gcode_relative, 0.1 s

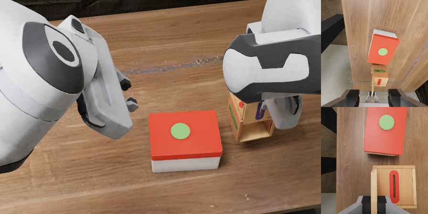R 486 -265 209, 0 0 -100, 100 -1 0, 6. L 468 8 315, 7 -64 -77, 99 10 0, 33. Camera 31 36 866, 58 -11 -80, -19 -98 0

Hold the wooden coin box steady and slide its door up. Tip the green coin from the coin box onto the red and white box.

T1 G91 G1 X-1.1 Y0.1 Z-13.1 A0.0 B0.0 C0.0 S0.0
T2 G91 G1 X0.0 Y0.0 Z0.0 A0.0 B0.0 C0.0 S34.1
